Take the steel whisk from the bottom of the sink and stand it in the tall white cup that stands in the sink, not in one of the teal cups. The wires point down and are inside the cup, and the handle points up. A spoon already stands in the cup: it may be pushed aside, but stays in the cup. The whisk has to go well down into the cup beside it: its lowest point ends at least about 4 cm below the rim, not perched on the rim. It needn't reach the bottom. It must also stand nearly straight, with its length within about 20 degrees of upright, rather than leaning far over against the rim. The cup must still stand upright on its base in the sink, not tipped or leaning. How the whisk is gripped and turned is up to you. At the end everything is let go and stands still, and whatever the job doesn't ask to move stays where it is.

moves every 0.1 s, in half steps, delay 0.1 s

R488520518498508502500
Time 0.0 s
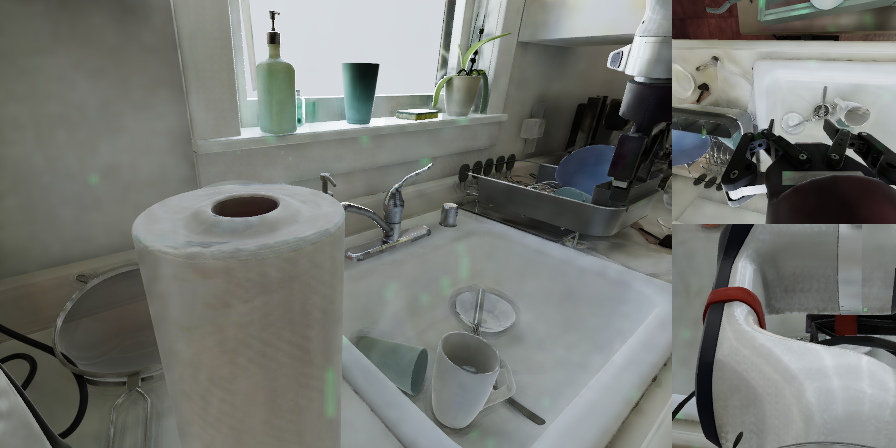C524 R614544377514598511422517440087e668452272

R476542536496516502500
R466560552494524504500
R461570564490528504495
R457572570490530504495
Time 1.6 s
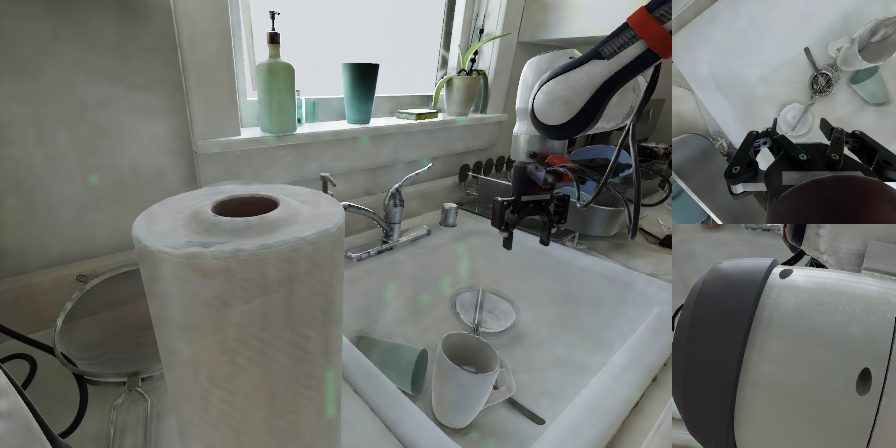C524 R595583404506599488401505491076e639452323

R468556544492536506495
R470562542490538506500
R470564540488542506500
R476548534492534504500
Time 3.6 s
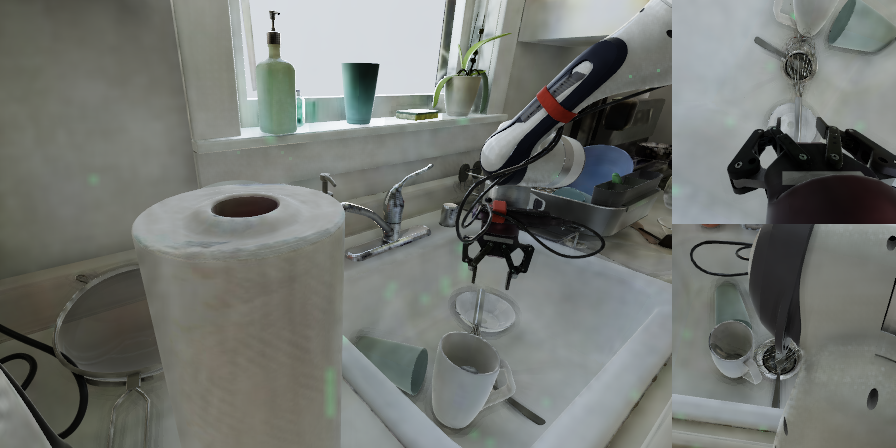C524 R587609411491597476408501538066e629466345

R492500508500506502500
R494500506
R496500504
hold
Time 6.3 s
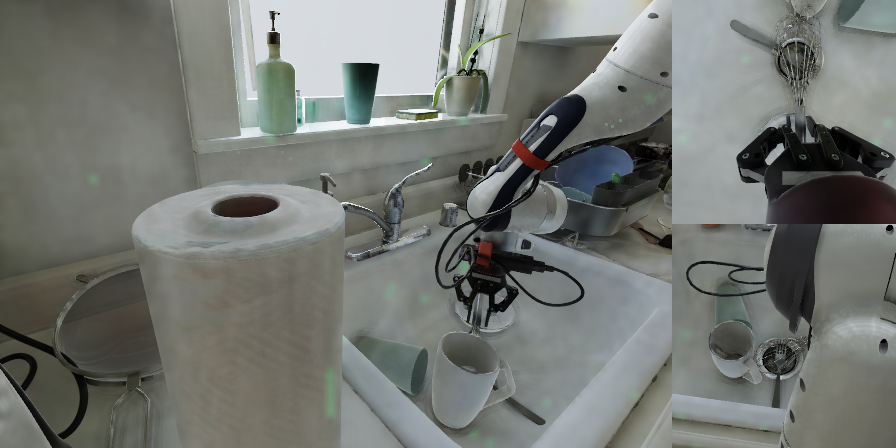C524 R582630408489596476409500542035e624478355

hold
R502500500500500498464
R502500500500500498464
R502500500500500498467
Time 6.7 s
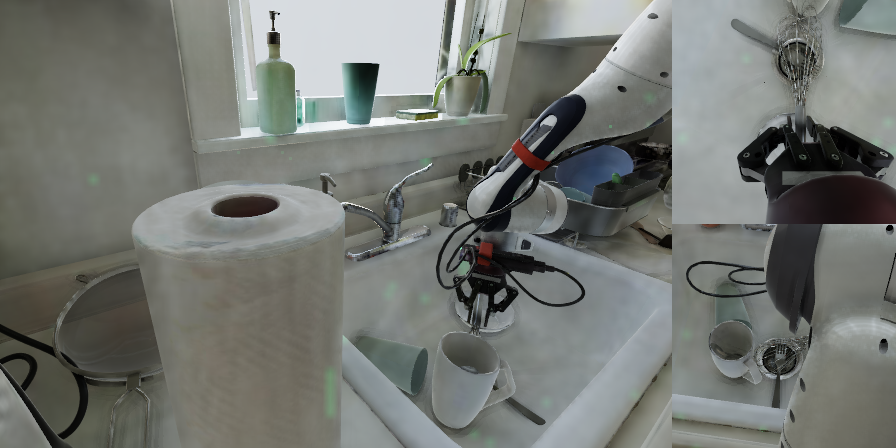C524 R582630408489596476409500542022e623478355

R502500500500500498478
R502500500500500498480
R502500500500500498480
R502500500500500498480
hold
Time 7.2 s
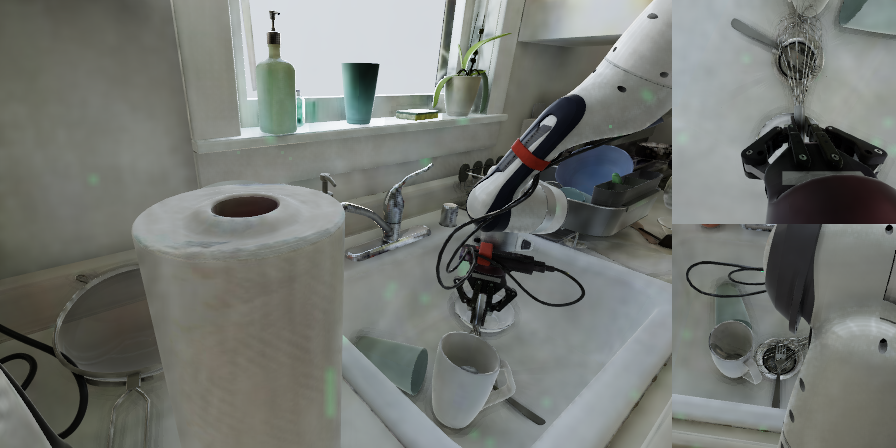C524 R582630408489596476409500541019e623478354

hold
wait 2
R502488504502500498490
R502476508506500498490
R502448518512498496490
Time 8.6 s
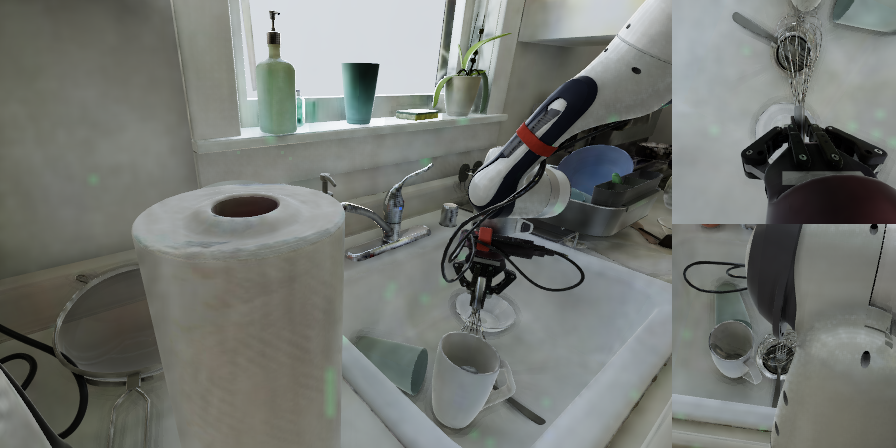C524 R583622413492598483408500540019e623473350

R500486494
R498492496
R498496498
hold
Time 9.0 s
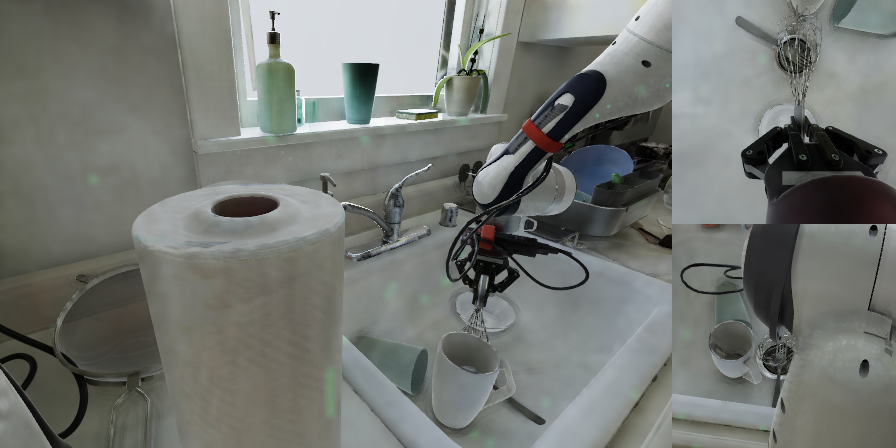C524 R583620412493599484409500540019e624471348

R498504502
R498504502
R496504502
R496504502
R498504502
R498504504
R500504504
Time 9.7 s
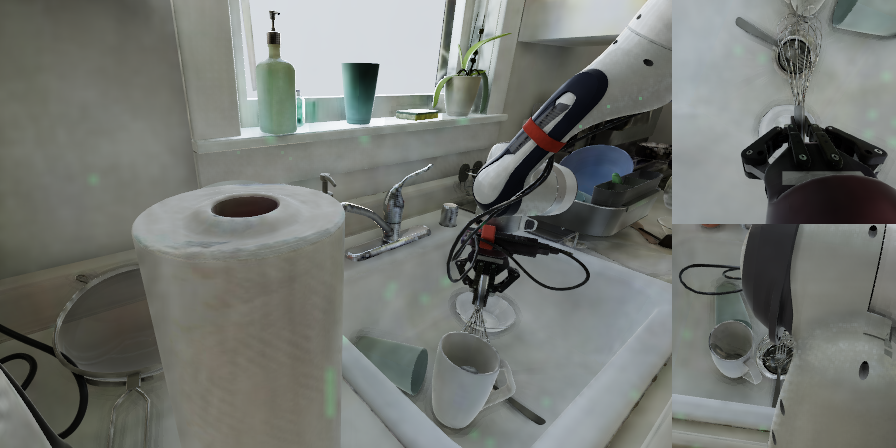C524 R583620412493599485409499541019e624471348

R500504504
R500504504
R500504504
R498504504
R498502504
R496502504
R498500502
hold
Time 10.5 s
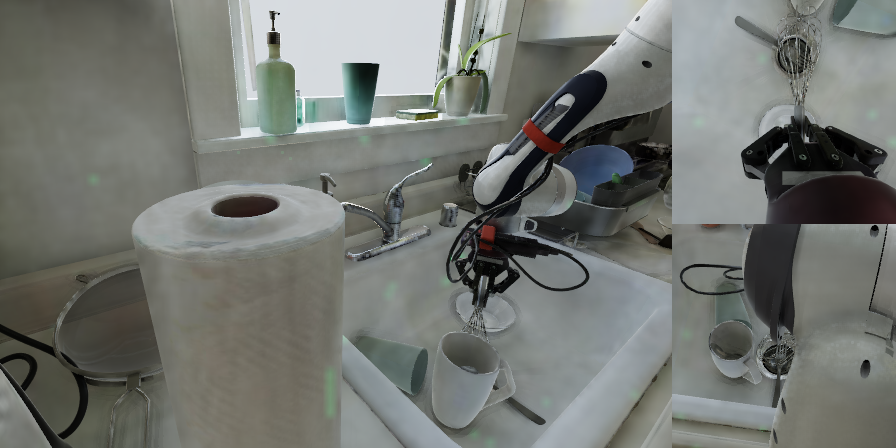C524 R583620412492599485409499541019e624471348

hold
hold
R498456510512496498490
R496412518524494494490
R494372516534494490490
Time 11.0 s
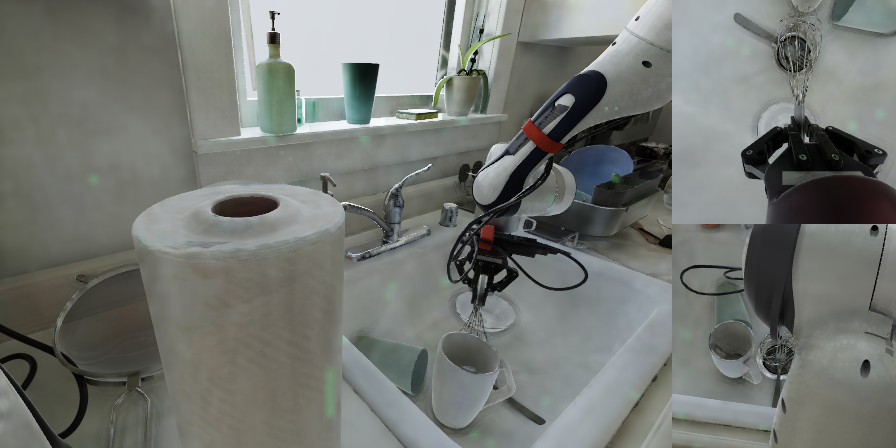C524 R582618415494599489408498539019e624469345

R494344502540494488490
R494332482542494488490
R496334466542494490490
R496340452542494490490
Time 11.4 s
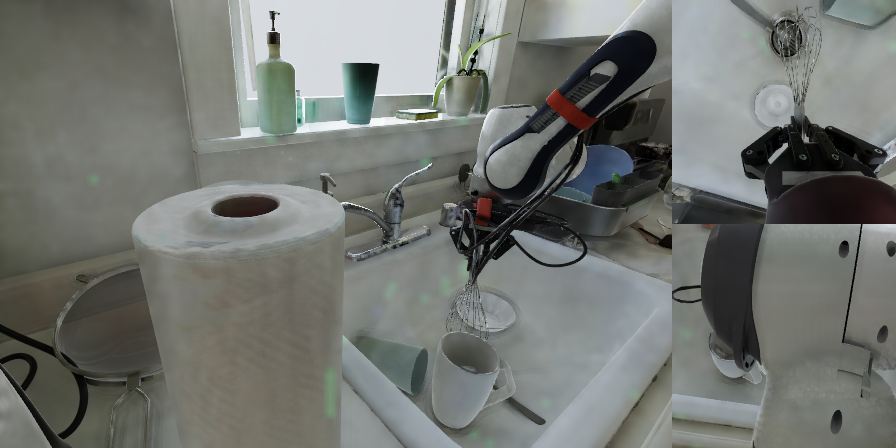C524 R579599419501600508406498535019e626461335

R496346442542494492490
R491354430542494492490
R487360418542494492490
R487370404542494490490
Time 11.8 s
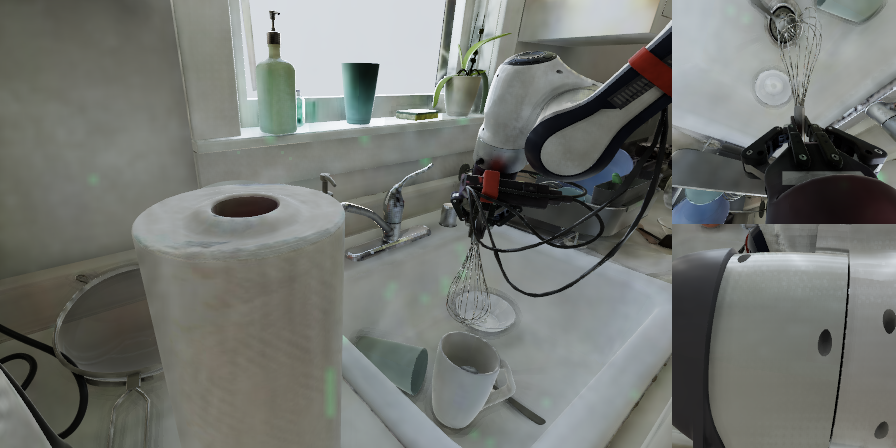C524 R574574415506593535404496528019e636451318

R485376394542494488490
R481390384544494488490
R479400378544494488490
R483422382542496488490
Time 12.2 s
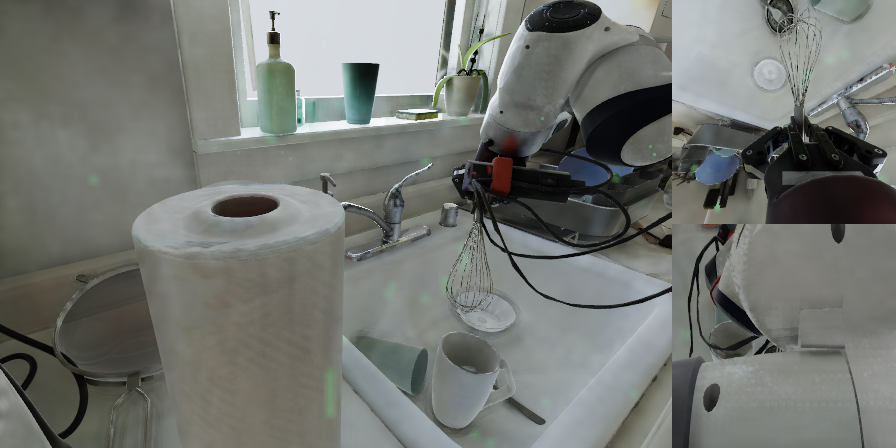C524 R567557401509582556403495523019e646447305

R487438392538496488490
R491452404534496490490
R493464410532496490490
R493472414532496490490
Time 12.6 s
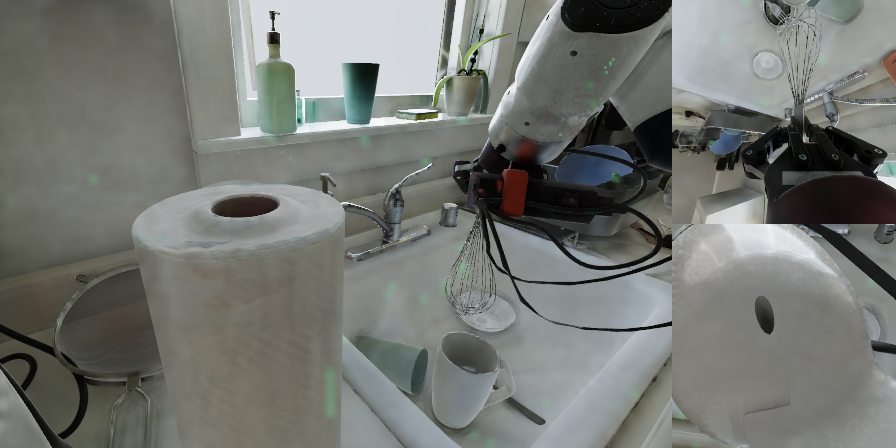C524 R562549388511571570402496520019e650447298

R493478418530496490490
R499484438522498492490
R504490448518498492490
R506494460516500492490
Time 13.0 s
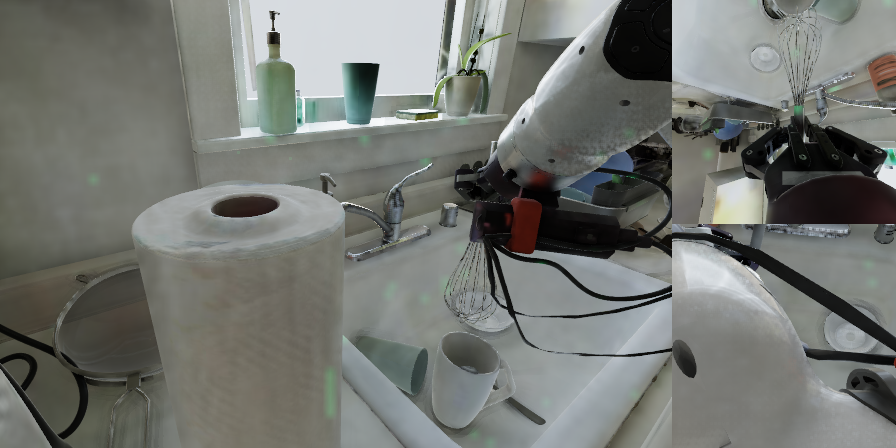C524 R558546375511559580401497516019e650447295

R506498462516500492490
R504502464514500492490
R504504468512500492490
R506504474510500494490
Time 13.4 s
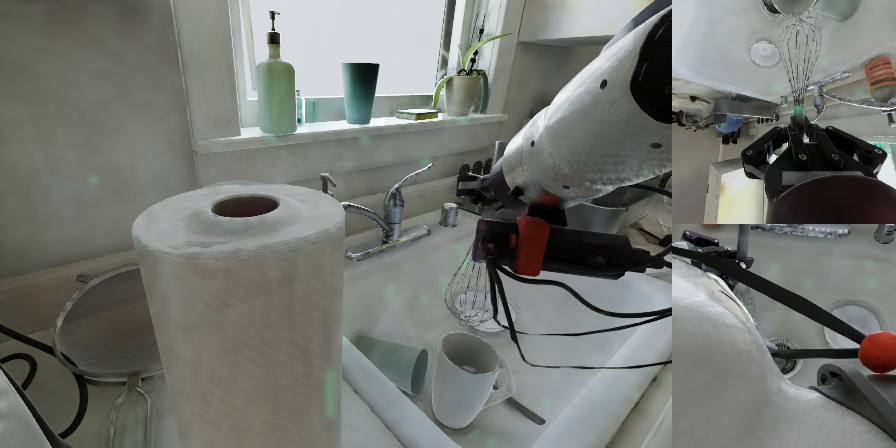C524 R557545371512553584401497516019e649447294

R506502478510500494490
R506500480508500494490
R506500478508500492490
R506500482508500494490
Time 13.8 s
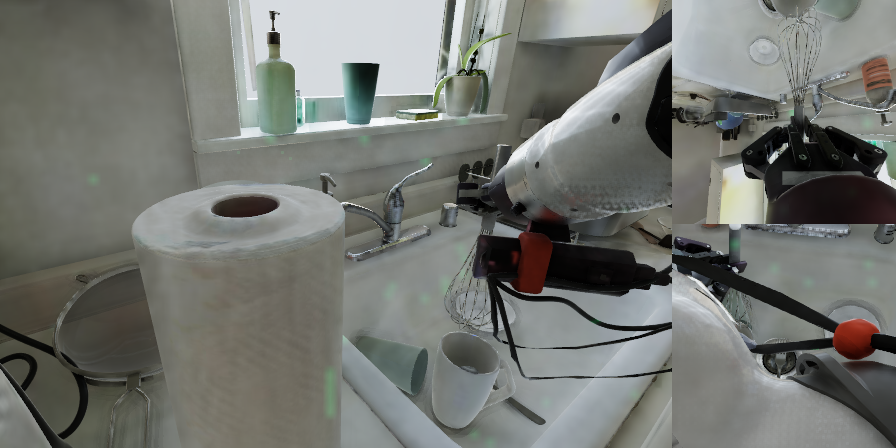C524 R556546368512549586401498515019e647447294

R506500486506500494490
R508500492504500494490
R510500496
R510500496
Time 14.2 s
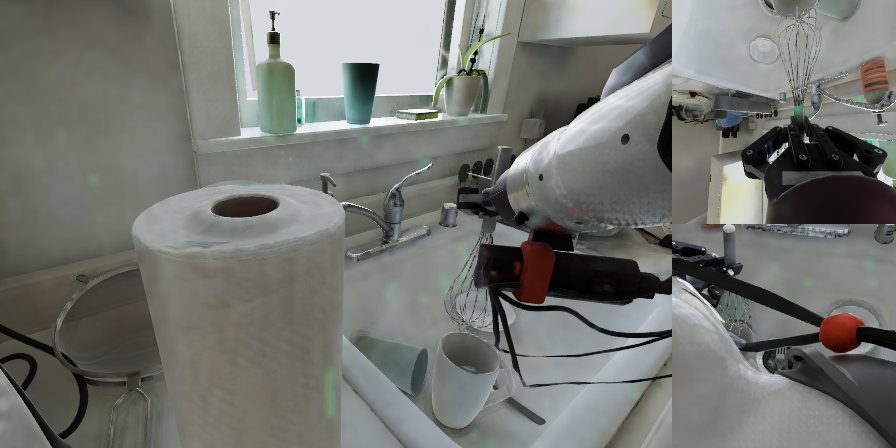C524 R556546367511548587401498514019e646447294

R510500496
R508500496
R506500496
R506502498
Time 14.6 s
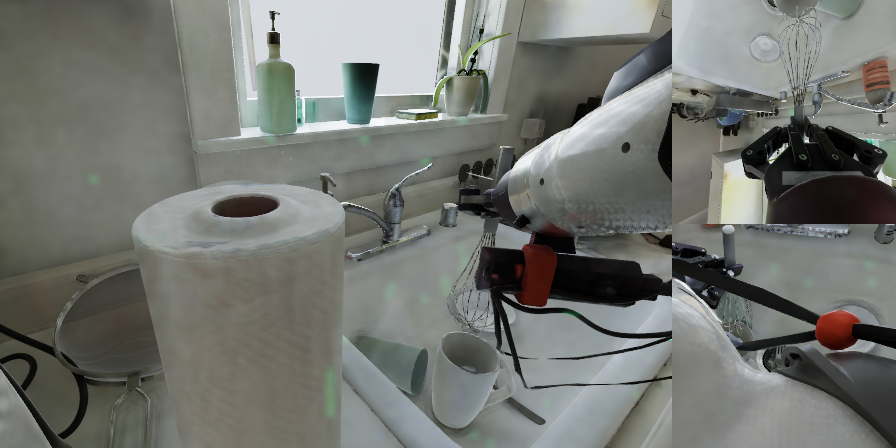C524 R557545366512547588401499514019e646447294

R506502500
R506502502
R504502502
hold
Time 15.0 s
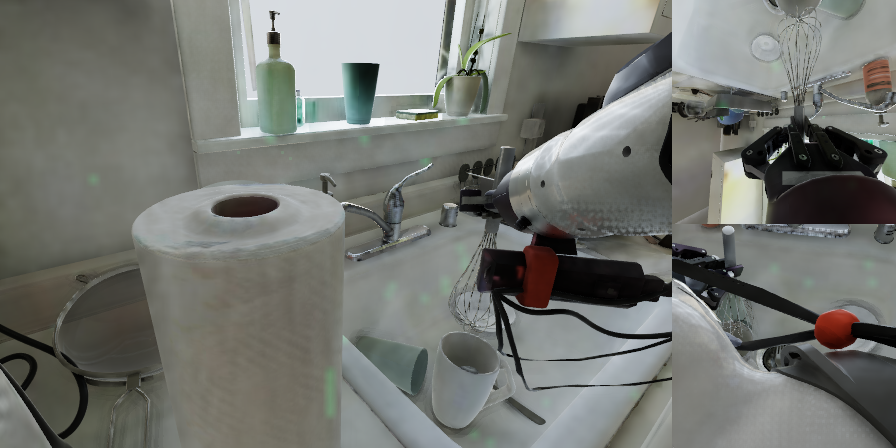C524 R557546366513546588401500515019e646447294

hold
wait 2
R498530494
R498558488
R496570486
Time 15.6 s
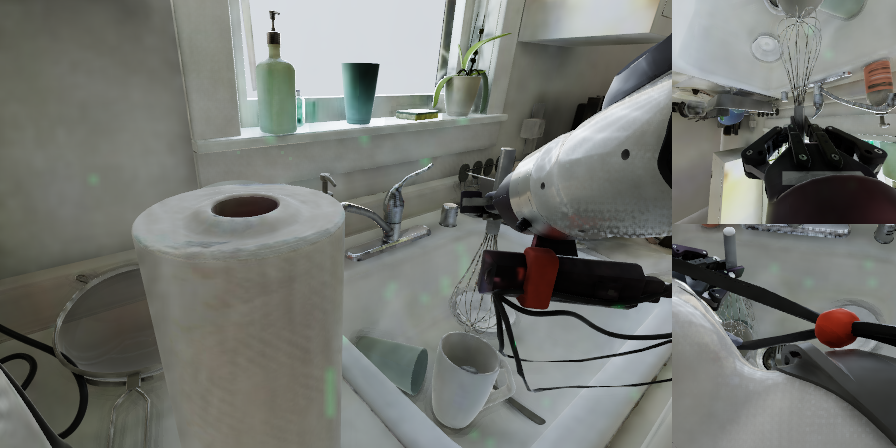C524 R558548366513547587401501515019e645447295

R492582490
R488578494
R488572498504500504490
R486552498504500506490
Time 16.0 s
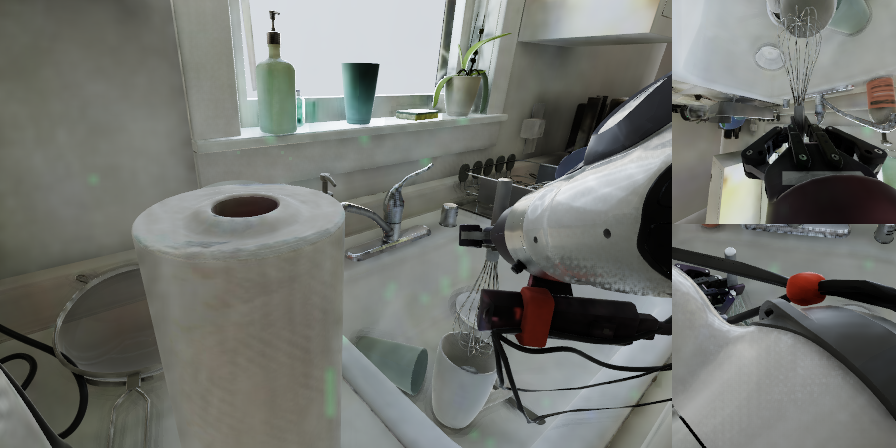C524 R558558365515547587401503515019e639448297

R486544500504500506490
R486536500502500506490
R486532500502500506490
R486528500
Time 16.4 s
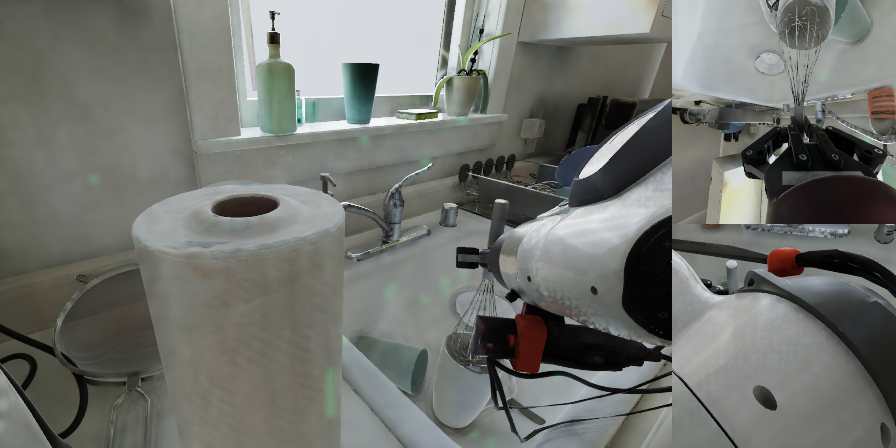C524 R559564364515547587401503515019e634449300

R486526502
R484526502
R486526502
R486526502
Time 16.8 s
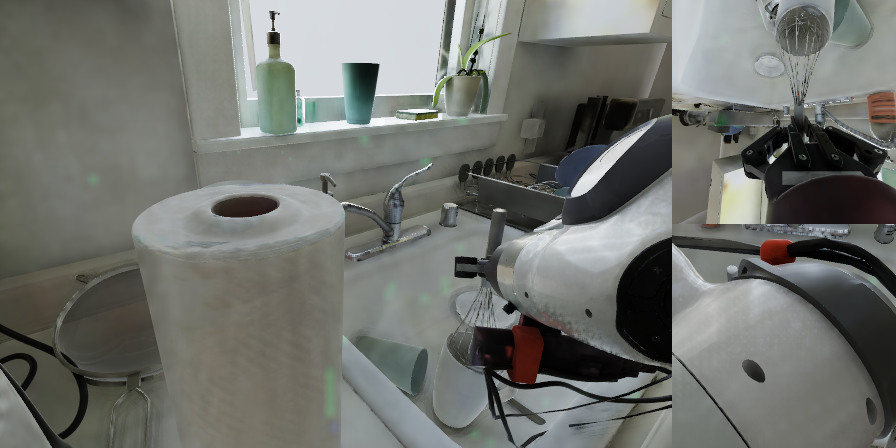C524 R558568364514547587401503515019e631449301

R486522502
R490520500
R492520500
R492520500
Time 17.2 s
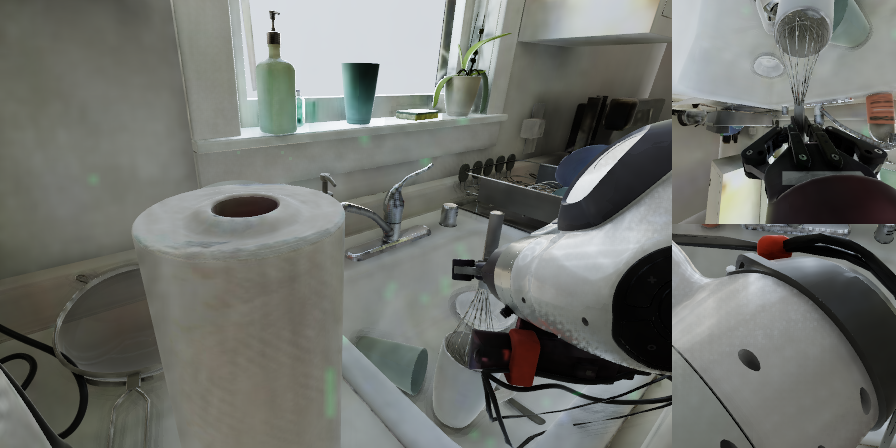C524 R558568365514546588401502514019e630450302

R492520500
R492520500
R494520500
R494520500
R494518500
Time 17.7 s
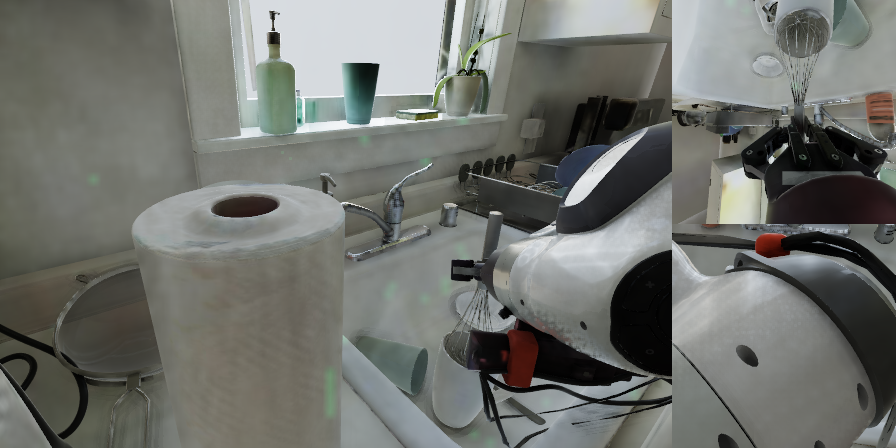C524 R557568365514546588401502514019e630450302

R498512500500500502514
R500504500500500502507
R500504500500500500532
R500504500500500502526
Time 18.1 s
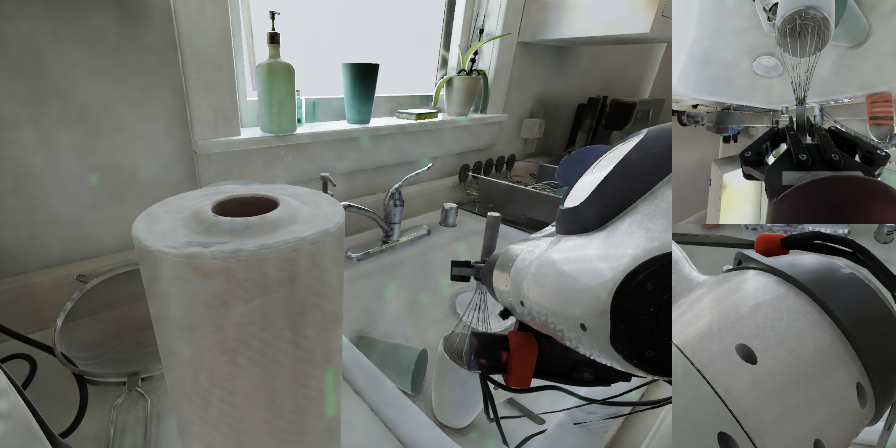C524 R557569365514546588401502514029e629450302

R498502500500500502523
R498500500500500502513
hold
hold
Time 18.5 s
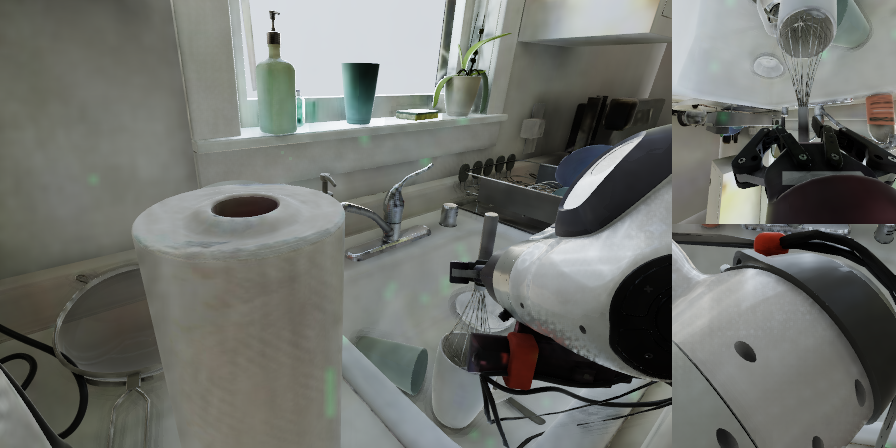C524 R558569364514546588401502514052e629450302

hold
hold
hold
hold
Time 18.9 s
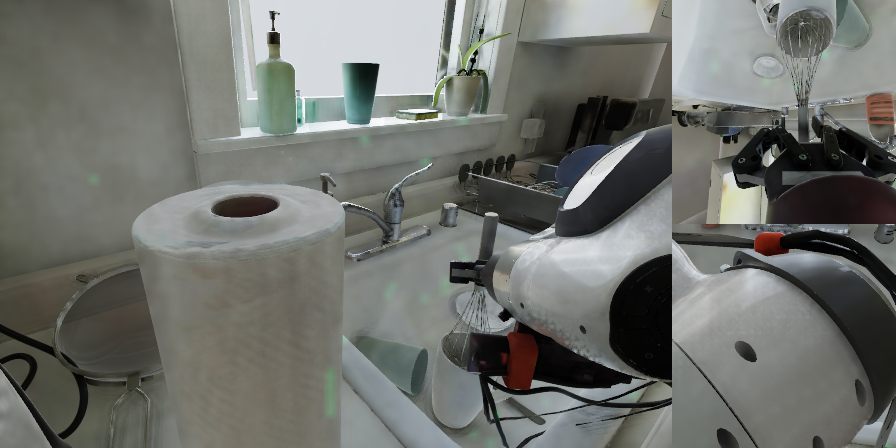C524 R558569364514546588401502515052e629450302

hold
hold
R494470470500500500518
R489440438500500500518
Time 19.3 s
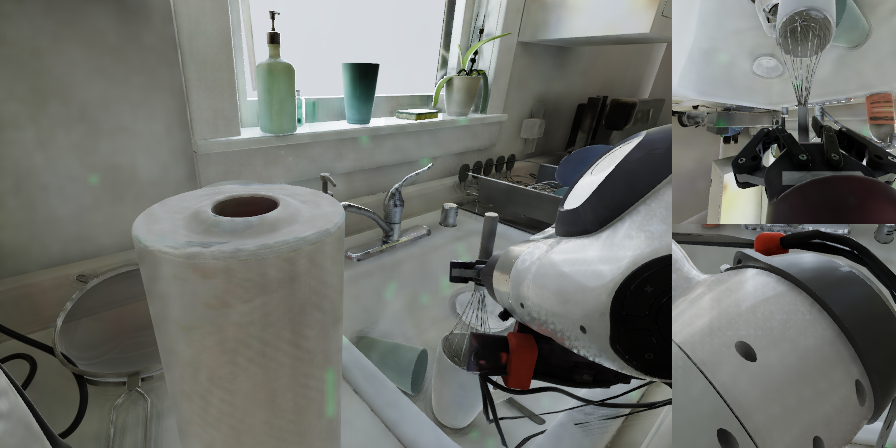C524 R557569364513546588401501514055e630450301

R489402418500500500533
R493370412500500498523
R499350424500500496515
R505342438500500494505
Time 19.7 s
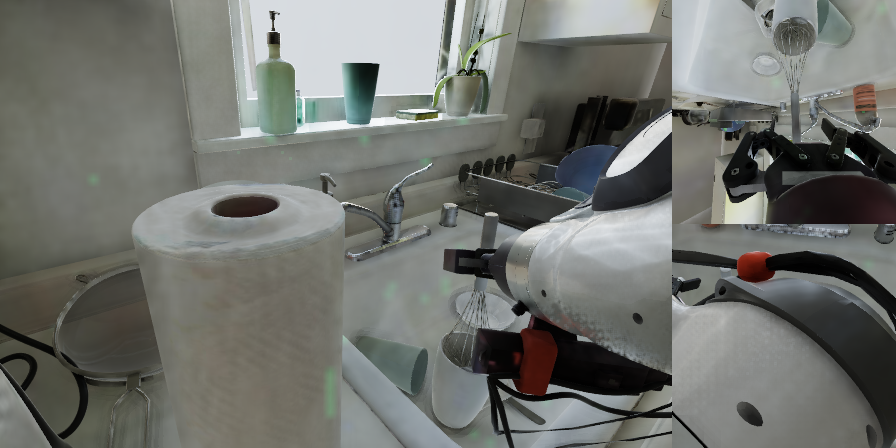C524 R553555353512545588401499514088e637448296

R510386462498500494500
R514432478496500494500
R516474490496502492500
R516494494496502492500
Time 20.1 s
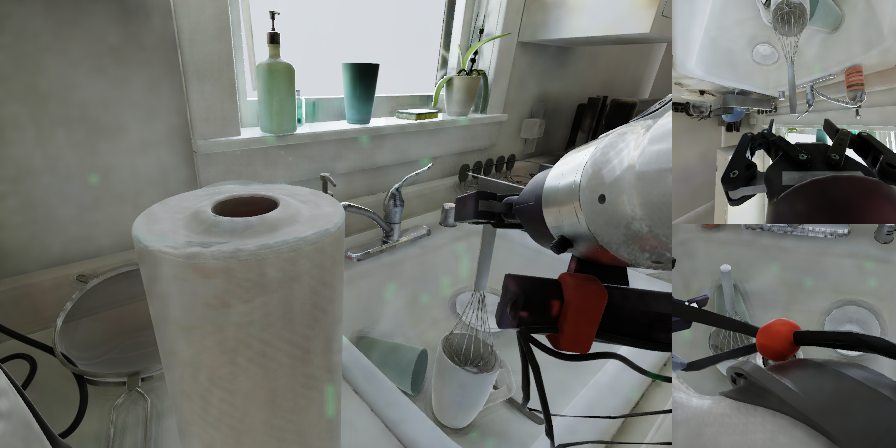C524 R553540348511545589401498513087e647447291

R516502494496502492500
R514502494496502492500
R512500494496502494500
R508498496
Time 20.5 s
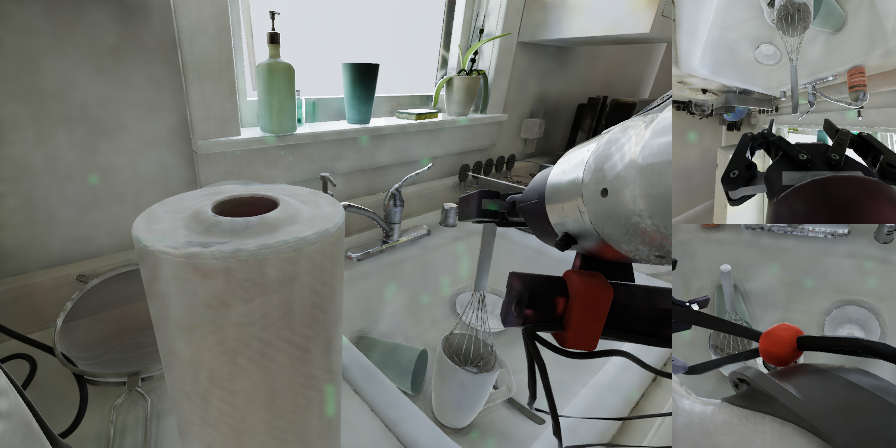C524 R554541348513545588401500514087e647447291

R504496498
R502496500
R500496500
hold
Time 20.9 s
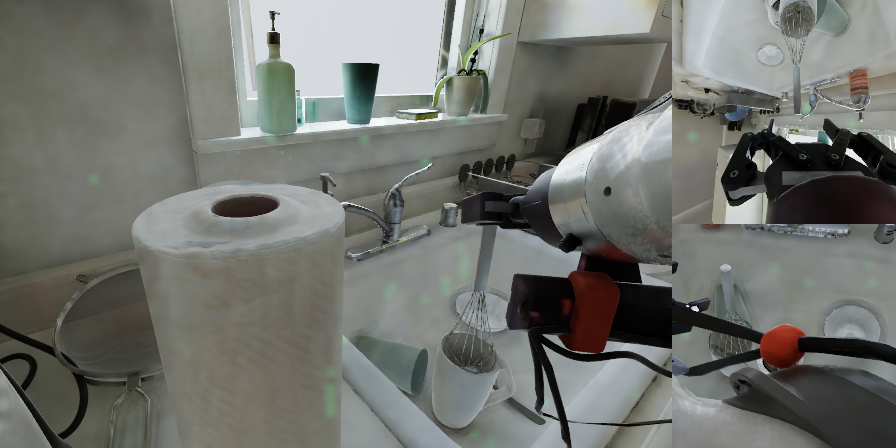C524 R555541348514546588401502514087e648447291

hold
hold
hold
hold
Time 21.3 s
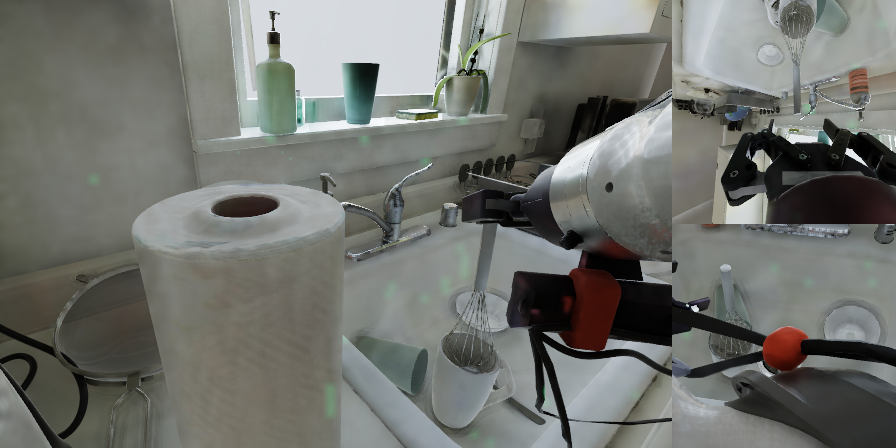C524 R555540348513546588401501514087e648447291

hold
hold
hold
hold
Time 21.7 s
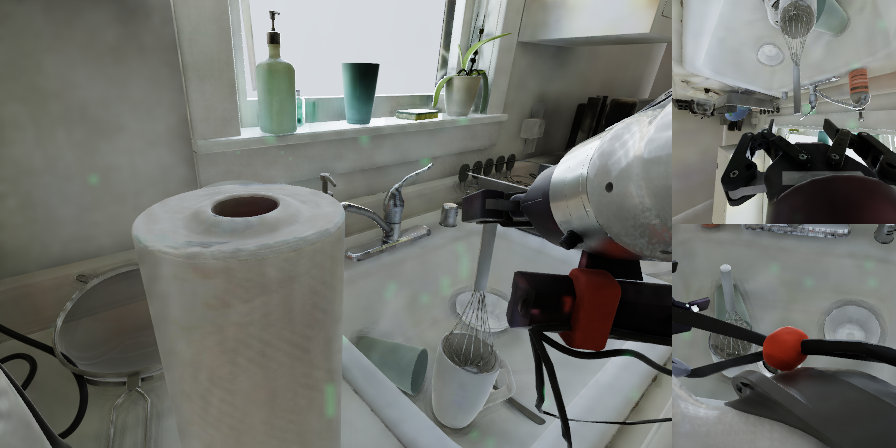C524 R555540348513546588401501514087e648447291

hold
hold
hold
hold
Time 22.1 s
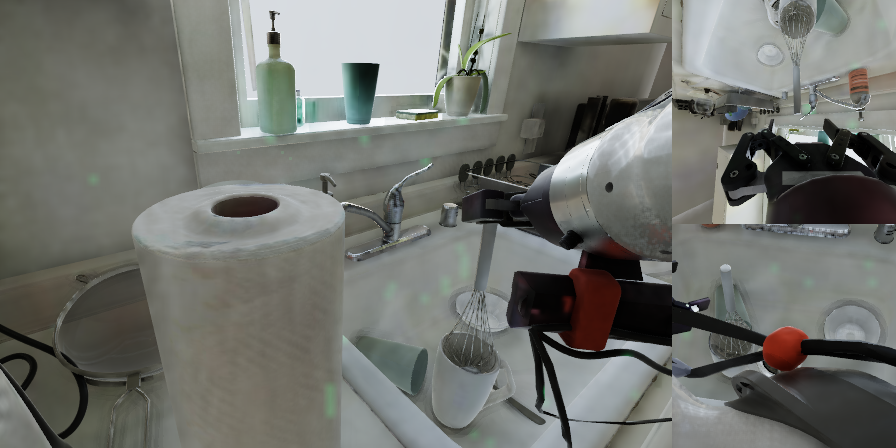C524 R555540348513546588401501514087e648447291

done
